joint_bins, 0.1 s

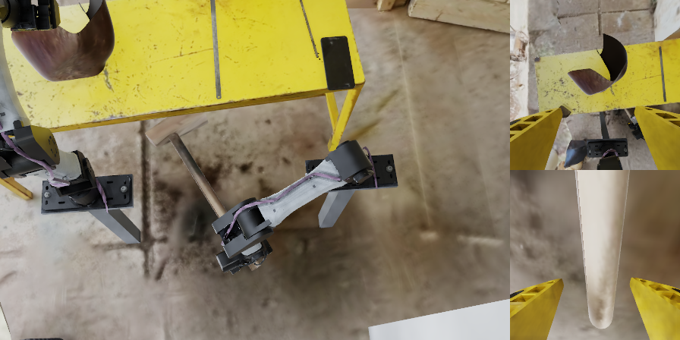R joints 113 204 101 16 5 85, -93 -49 -474, 5 8 -100, 46 -89 -5, 88. L joints 12 77 98 -83 6 11, 277 349 313, 48 0 -88, -2 -100 -1, 94. Camera -376 -51 1208, 32 -3 -95, -8 -100 0

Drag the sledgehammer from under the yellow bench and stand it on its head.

128 128 129 127 128 128 217 128 128 128 128 128 128 255
